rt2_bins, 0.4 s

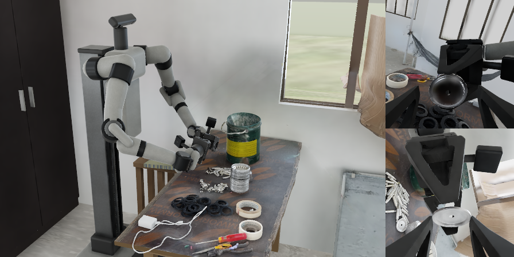R 376 -8 213, 8 99 -10, 30 7 95, 40. L 370 10 211, 31 -93 20, -93 -25 27, 65. Camera 908 -1658 924, -32 88 -34, 94 34 0

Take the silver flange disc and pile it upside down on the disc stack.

0 128 128 128 128 128 128 154 129 129 127 128 127 128 157
